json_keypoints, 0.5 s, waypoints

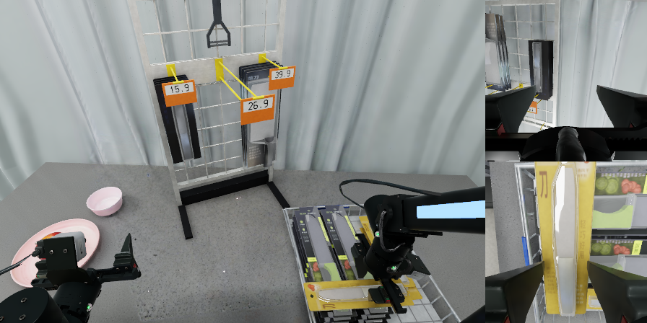R 210 -287 132, -1 1 -100, 100 -1 -1, 51. L 248 254 299, 99 -1 -10, 0 100 -6, 86. Camera -57 3 709, 80 -4 -60, -6 -100 -1
{"right": {"points": [211.5, -287.3, 251.8, 174.7, -286.1, 132.2, 245.9, -287.1, 131.4]}, "left": {"points": [128.6, 254.7, 311.2, 248.1, 306.8, 296.2, 247.8, 200.9, 302.1]}}

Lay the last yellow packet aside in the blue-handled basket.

{"right": {"points": [212.1, -287.7, 228.9, 175.0, -286.8, 109.3, 246.9, -287.8, 108.6]}, "left": {"points": [128.6, 254.8, 311.2, 248.1, 306.8, 296.3, 247.8, 200.9, 302.1]}}
